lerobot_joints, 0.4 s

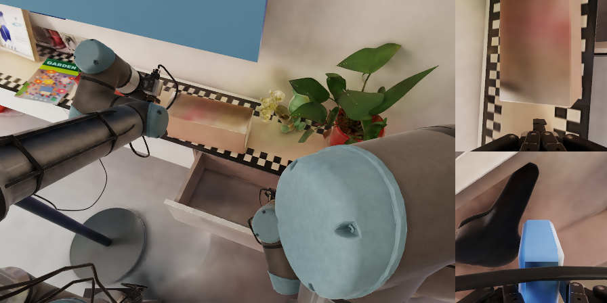R joints 104 -66 157 -204 -118 60, 333 -212 242, 45 -37 -82, 75 65 12, 47. L joints 73 -76 112 -153 -92 -91, 641 239 413, 42 -16 -89, -86 24 -45, 0. Camera 66 -3 1018, 52 -1 -85, 0 -100 1
{"right_j1.pos": 104.0, "right_j2.pos": -66.2, "right_j3.pos": 157.4, "right_j4.pos": -203.9, "right_j5.pos": -117.9, "right_j6.pos": 60.0, "right_grip.pos": 54, "left_j1.pos": 72.9, "left_j2.pos": -75.9, "left_j3.pos": 111.7, "left_j4.pos": -152.7, "left_j5.pos": -91.6, "left_j6.pos": -91.1, "left_grip.pos": 0}

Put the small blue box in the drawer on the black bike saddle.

{"right_j1.pos": 93.9, "right_j2.pos": -67.5, "right_j3.pos": 158.4, "right_j4.pos": -204.4, "right_j5.pos": -105.0, "right_j6.pos": 32.0, "right_grip.pos": 9, "left_j1.pos": 72.9, "left_j2.pos": -75.9, "left_j3.pos": 111.7, "left_j4.pos": -152.7, "left_j5.pos": -91.6, "left_j6.pos": -91.1, "left_grip.pos": 0}
